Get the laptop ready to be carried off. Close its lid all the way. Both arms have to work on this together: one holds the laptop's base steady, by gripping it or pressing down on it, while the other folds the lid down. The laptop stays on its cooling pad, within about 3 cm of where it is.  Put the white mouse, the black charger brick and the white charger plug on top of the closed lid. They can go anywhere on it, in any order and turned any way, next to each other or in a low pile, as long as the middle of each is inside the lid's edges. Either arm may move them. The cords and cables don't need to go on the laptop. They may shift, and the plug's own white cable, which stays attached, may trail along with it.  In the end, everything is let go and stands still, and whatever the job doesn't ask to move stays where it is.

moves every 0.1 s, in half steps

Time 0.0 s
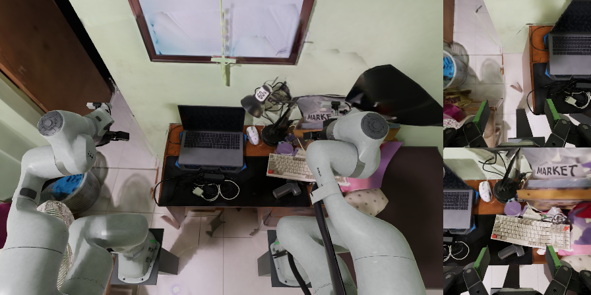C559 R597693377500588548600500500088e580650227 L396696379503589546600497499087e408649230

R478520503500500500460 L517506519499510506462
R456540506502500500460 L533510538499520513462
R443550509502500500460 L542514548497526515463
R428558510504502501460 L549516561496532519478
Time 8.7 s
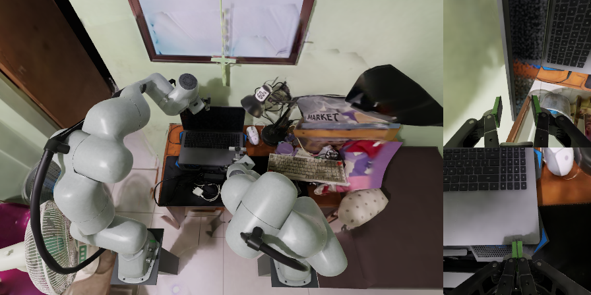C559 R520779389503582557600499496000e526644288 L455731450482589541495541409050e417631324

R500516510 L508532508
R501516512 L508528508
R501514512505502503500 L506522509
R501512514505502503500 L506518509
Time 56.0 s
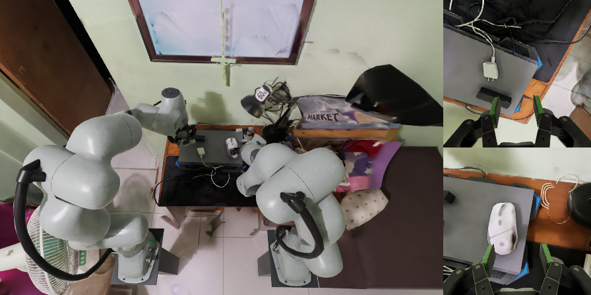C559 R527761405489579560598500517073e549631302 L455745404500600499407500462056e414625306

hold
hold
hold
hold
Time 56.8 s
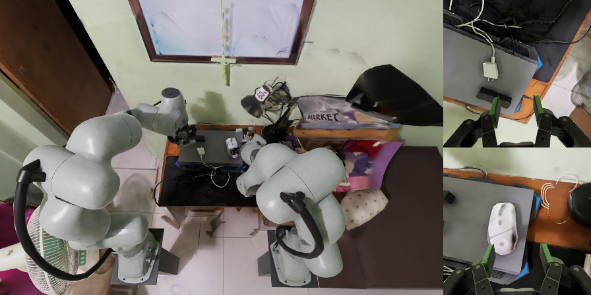C559 R527761405489579560598500517073e549631302 L455745404500600499407500462056e414625306

done
